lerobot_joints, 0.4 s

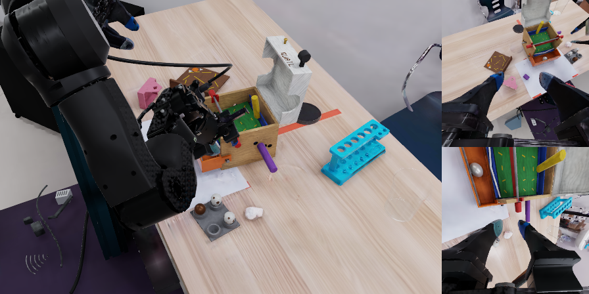R joints 19 44 -65 111 1 10 -57, 253 -87 118, 52 17 -84, 85 -19 49, 29. L joints 67 -29 -35 128 -35 -29 14, 172 212 219, 74 -36 -57, -44 -90 0, 66. Camera -18 -644 771, 29 62 -73, 91 -43 0
{"right_j1.pos": 19.2, "right_j2.pos": 44.0, "right_j3.pos": -64.7, "right_j4.pos": 110.8, "right_j5.pos": 1.3, "right_j6.pos": 9.7, "right_j7.pos": -56.6, "right_grip.pos": 30, "left_j1.pos": 67.1, "left_j2.pos": -29.4, "left_j3.pos": -35.3, "left_j4.pos": 127.6, "left_j5.pos": -35.0, "left_j6.pos": -29.4, "left_j7.pos": 13.7, "left_grip.pos": 70}

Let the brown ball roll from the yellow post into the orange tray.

{"right_j1.pos": 10.7, "right_j2.pos": 49.1, "right_j3.pos": -59.8, "right_j4.pos": 111.5, "right_j5.pos": 12.1, "right_j6.pos": 0.7, "right_j7.pos": -54.4, "right_grip.pos": 32, "left_j1.pos": 67.1, "left_j2.pos": -29.4, "left_j3.pos": -35.3, "left_j4.pos": 127.6, "left_j5.pos": -35.0, "left_j6.pos": -29.4, "left_j7.pos": 13.7, "left_grip.pos": 72}
